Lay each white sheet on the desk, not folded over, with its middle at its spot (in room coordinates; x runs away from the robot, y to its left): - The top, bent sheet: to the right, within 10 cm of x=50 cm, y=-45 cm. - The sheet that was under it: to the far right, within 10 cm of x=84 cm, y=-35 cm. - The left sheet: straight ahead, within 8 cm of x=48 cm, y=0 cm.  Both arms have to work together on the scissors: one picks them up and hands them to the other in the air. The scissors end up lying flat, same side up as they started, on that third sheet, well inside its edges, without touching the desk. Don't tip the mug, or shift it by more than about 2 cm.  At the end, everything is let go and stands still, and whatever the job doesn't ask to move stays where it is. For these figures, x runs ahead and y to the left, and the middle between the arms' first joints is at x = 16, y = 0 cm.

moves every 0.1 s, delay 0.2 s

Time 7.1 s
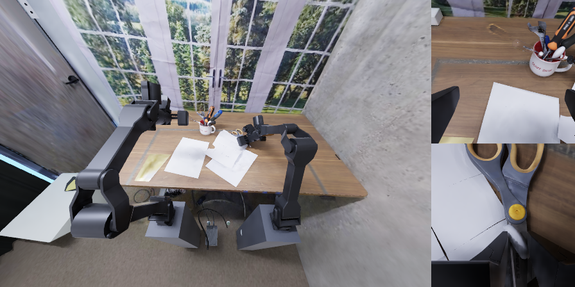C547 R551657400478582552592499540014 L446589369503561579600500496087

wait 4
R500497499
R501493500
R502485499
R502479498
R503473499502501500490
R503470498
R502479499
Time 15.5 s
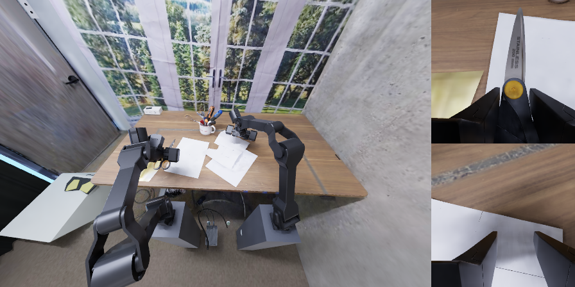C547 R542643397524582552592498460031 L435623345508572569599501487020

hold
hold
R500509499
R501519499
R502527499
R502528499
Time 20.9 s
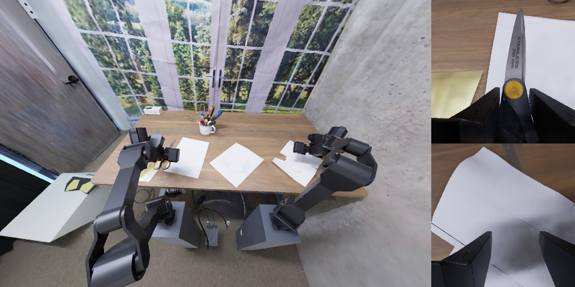C547 R628642361517582555596499472042 L435624345509572569599500487020

R432502493501488500511
R432501494502487499506
R432502493502486500511
R431503493502485500506
R432502493502484500507
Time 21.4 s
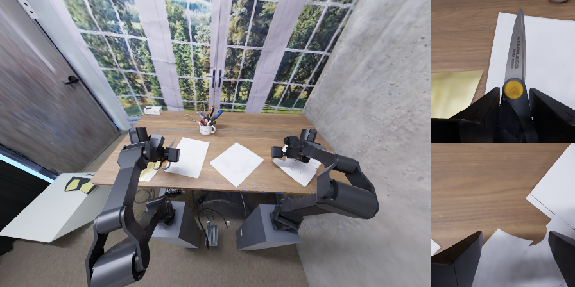C547 R594642358506580559600498493057 L435624345509572569599500487020

R431502493502483500500
R432500494502482501500
R432501493502482501500
R432501493502482501500
R431502493502483501500
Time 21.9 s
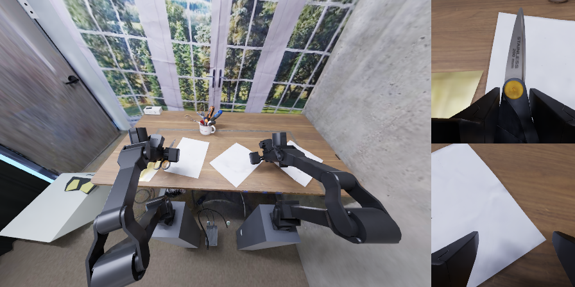C547 R560643355488578561598498522063 L435624345509572569599500487020

R439509494502486501500
R445514495502488502500
R461515496501491501500
R471513497500494501500
R487507499
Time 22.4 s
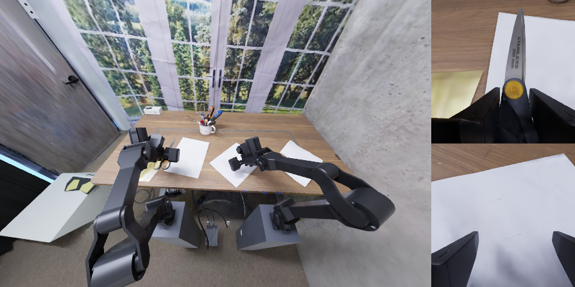C547 R531646352472576559589498545063 L435624345509572569599500487020

R496502500
hold
hold
hold
hold
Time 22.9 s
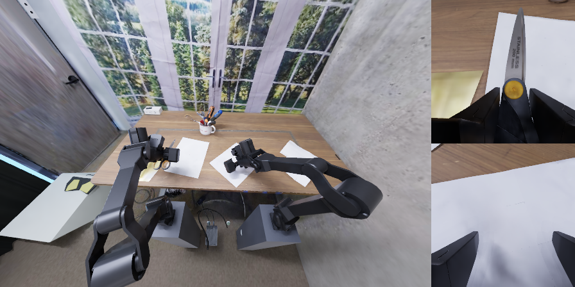C547 R524649352468575558587499549063 L435624345509572569599500487020

R500509500
R500519500
R499520499
R500515500
R500511500
R500509500
R504506505
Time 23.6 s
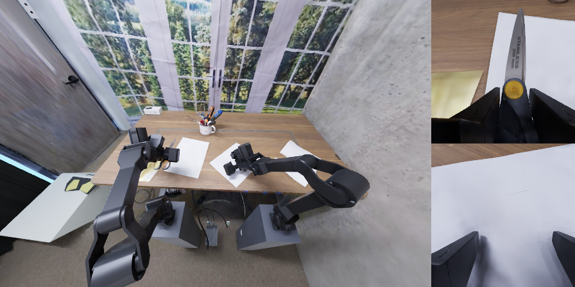C547 R524656352468575558587499549063 L435624345509572569599500487020

R509503511500501499500
R517503518500503499500
R521504523500505499500
R527504530499506500500
R530503535500506500500
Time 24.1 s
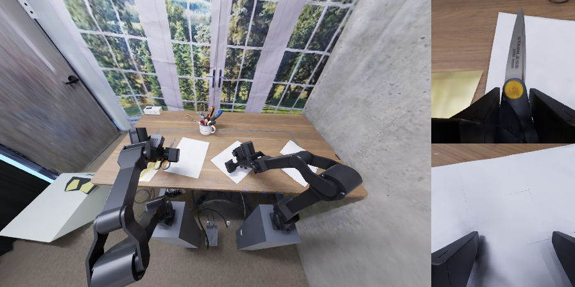C547 R527657358468573560588500548064 L435624345509572569599500487020

R533503538500506500500
R533504538500506499500
R533503540500506500500
R533502540501507500500
R533503539501507500500
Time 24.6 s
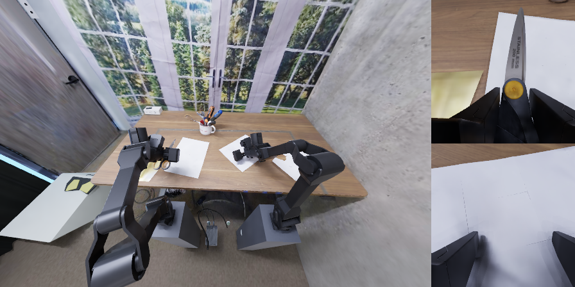C547 R542656377473572564592500539064 L435624345509572568599500487020

R533503539500506500500
R533501540501506500500
R532502540501506500500
R532502540501507500500
R533501541501507501500
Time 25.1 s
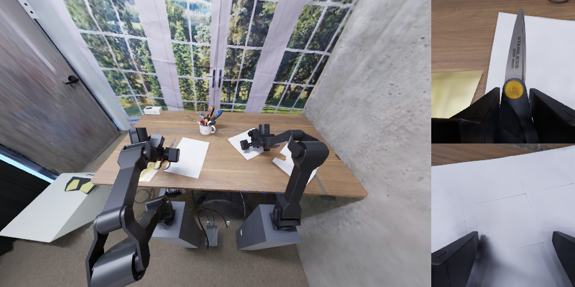C547 R556656395479570568595499530064 L435624345509572568599500487020

R533502540501506501500
R533502540501506500500
R533501540501506500500
R532501540502506500500
R531501539502506500500
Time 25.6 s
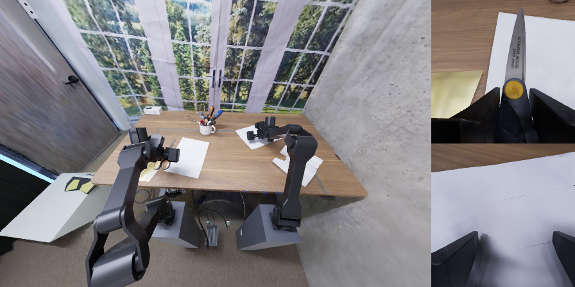C547 R572656416486567572598500520064 L435624345509572568599500487020

R529500538502506500500
R526502532500506501500
R522502528500505501500
R518502521500503500500
R514503515500502500500
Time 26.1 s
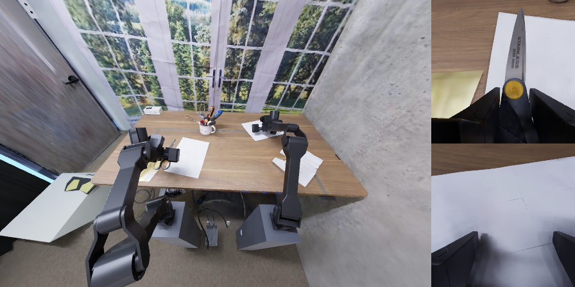C547 R588656437493565576600499509064 L435624345509572569599500487020

R506489503
R501474493
R497468484
R497465481
R498481487
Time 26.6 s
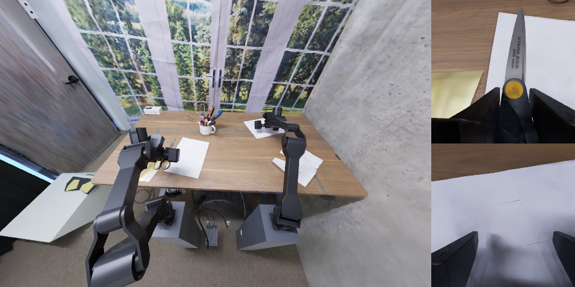C547 R592651439496565576600500506064 L435624345509572569599500487020

R499494495
hold
hold
hold
R490500491
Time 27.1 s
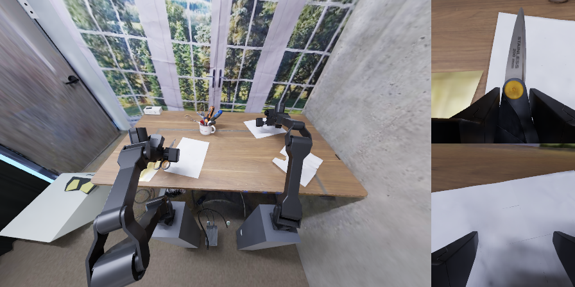C547 R592644435496565576600499506064 L435624345509572569599500487020

R480502481499499500500
R466502468498496500500
R459502460498495500500
R453501453498494500500
R450502451498494500500
R448501450498492500500
